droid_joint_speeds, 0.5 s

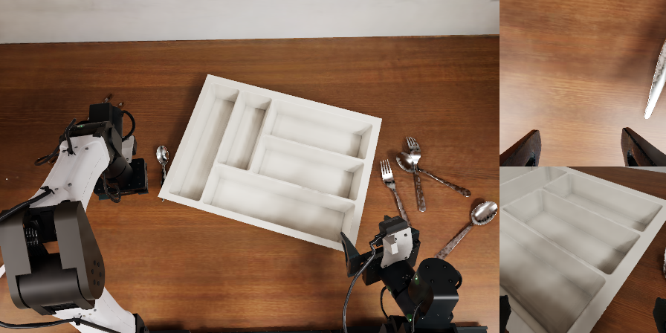R joints -2 1 7 -31 -20 -9, 208 -197 126, 86 31 -42, 34 -94 0, 93. L joints 6 105 71 -56 -1 -1, 322 287 51, -3 0 -100, 13 -99 -1, 53. Camera 32 29 912, 37 0 -93, -2 -100 0

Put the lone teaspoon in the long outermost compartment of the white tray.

[0.00, 0.00, 0.00, 0.00, 0.00, 0.00, 0.00, -0.21, 0.44, 0.40, -0.01, 0.00, -0.16, 0.69]
